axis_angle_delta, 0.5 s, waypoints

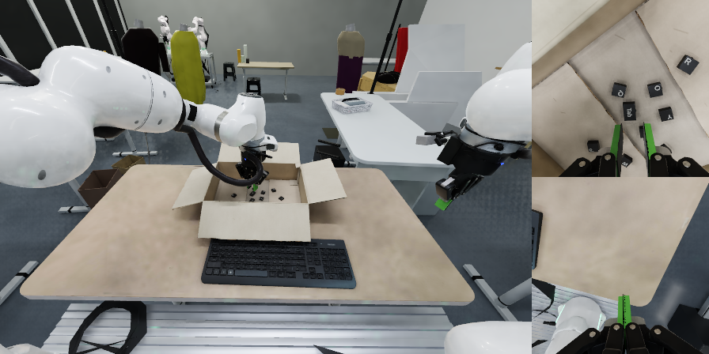R 314 -474 214, 0 0 -100, 34 -94 0, 0. L 558 24 57, 0 0 -100, -51 -86 0, 25. Camera -53 -23 574, 79 -1 -61, 0 -100 2

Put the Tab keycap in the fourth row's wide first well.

right position: 0.0 0.0 0.0; rotation: 0.87 -0.20 0.45 0.1; gripper: 0.0
left position: 0.8 0.0 -3.4; rotation: 0.06 -0.19 0.98 1.4; gripper: 2.5
